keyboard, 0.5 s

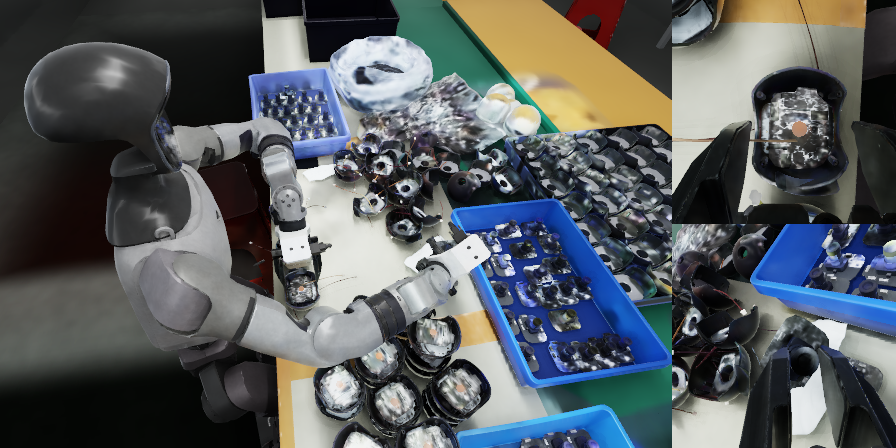R 221 597 424, 46 47 75, 60 46 -65, 16. L -71 624 380, 8 88 -47, -99 -1 -17, 56. Camera 697, 0 77 64, 100 0 0

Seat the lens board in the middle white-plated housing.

R> a57 r110 s65 i28 q8 l24 x14
